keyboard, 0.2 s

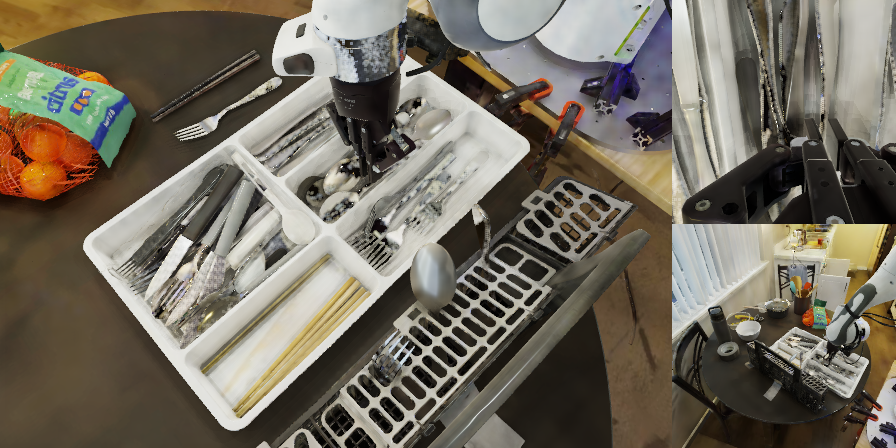R 49 505 339, 12 98 -14, 64 -19 -74, 12. Camera 536, 0 89 46, 100 0 0

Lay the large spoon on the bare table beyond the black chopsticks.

> f3
